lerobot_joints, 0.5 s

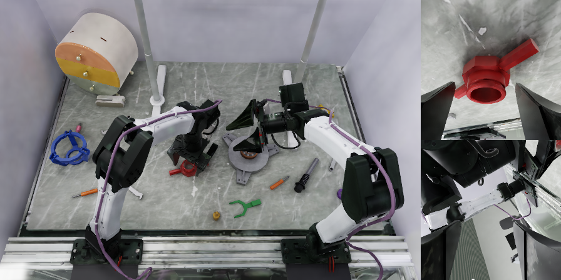R joints 15 92 61 -21 -63 63, 276 -57 210, 3 94 -35, -39 -31 -87, 69. L joints -39 119 86 -57 -1 -9, 270 81 27, 0 -1 -100, -50 -87 1, 81. Camera -175 42 954, 51 -4 -86, -1 -100 4
{"right_j1.pos": 15.1, "right_j2.pos": 91.7, "right_j3.pos": 61.3, "right_j4.pos": -21.5, "right_j5.pos": -63.5, "right_j6.pos": 63.4, "right_grip.pos": 77, "left_j1.pos": -38.8, "left_j2.pos": 118.7, "left_j3.pos": 86.1, "left_j4.pos": -57.3, "left_j5.pos": -0.6, "left_j6.pos": -9.3, "left_grip.pos": 90}

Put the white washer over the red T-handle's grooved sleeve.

{"right_j1.pos": 15.1, "right_j2.pos": 91.7, "right_j3.pos": 61.3, "right_j4.pos": -21.5, "right_j5.pos": -63.5, "right_j6.pos": 63.4, "right_grip.pos": 78, "left_j1.pos": -32.8, "left_j2.pos": 111.7, "left_j3.pos": 85.9, "left_j4.pos": -64.2, "left_j5.pos": -0.6, "left_j6.pos": -2.8, "left_grip.pos": 90}
